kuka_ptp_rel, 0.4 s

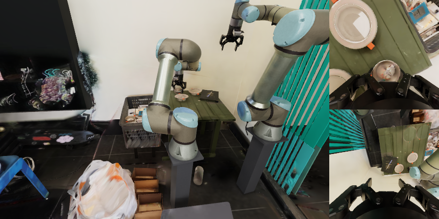R joints 80 -106 97 -99 -94 10, 460 -231 420, 30 -11 -95, 34 94 0, 88. L joints 62 -43 69 -116 -91 16, 736 32 19, 0 0 -100, 69 73 0, 80. Camera -581 531 603, 84 -23 -49, -26 -96 0

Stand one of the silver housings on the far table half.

L: PTP_REL {A1 0.01, A2 -0.06, A3 0.07, A4 -0.12, A5 0.00, A6 0.01}
L: GRIP(87.6)
